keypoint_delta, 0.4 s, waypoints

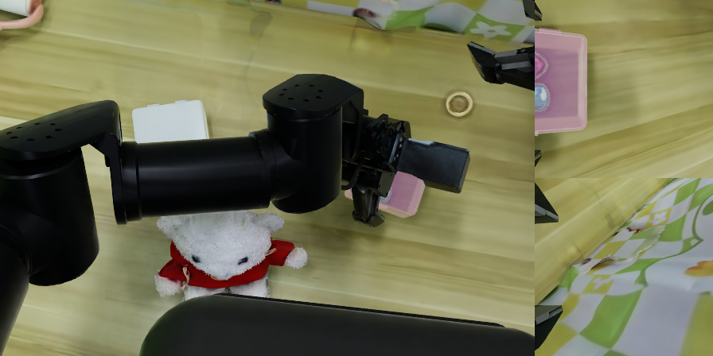R 261 679 275, -50 66 56, 75 0 66, 78. L 174 886 132, 41 90 -16, -35 0 -94, 106. Camera 920, 0 99 15, 100 0 0

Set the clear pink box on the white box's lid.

R500500500503500503496499497 L500499501500501505498500497
